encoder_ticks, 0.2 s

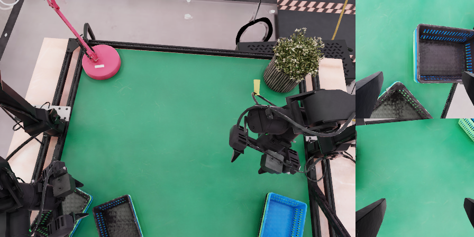R joints 10 78 74 -61 -21 -63, -109 -164 217, -42 34 -84, 27 93 24, 77. L joints -64 84 69 -61 -29 -90, -231 262 175, 3 -53 -84, -87 -43 24, 78. Camera -235 12 878, 34 2 -94, 8 -100 1
2165,2936,2895,1352,1814,1336,77,1323,3000,2828,1353,1715,1029,78

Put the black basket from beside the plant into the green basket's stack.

done
